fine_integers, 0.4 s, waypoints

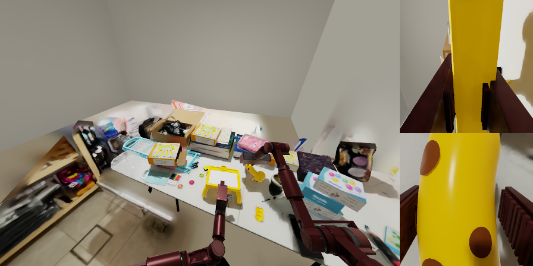R 798 -335 53, 52 1 -86, -3 -100 -3, 47. L 597 -126 90, 98 -20 -4, -4 1 -100, 11. Base. Camera 95 -1 705, 87 0 -50, 0 -100 1
79795,-33502,5295,-30018,571,-8335,4718,59722,-12612,9017,-11407,13868,-13309,1147,0,0,0

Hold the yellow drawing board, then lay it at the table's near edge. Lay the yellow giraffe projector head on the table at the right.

80262,-34058,2478,-30245,-418,-8996,120,59743,-12549,9239,-11432,13830,-13254,0,-14,-1,-4
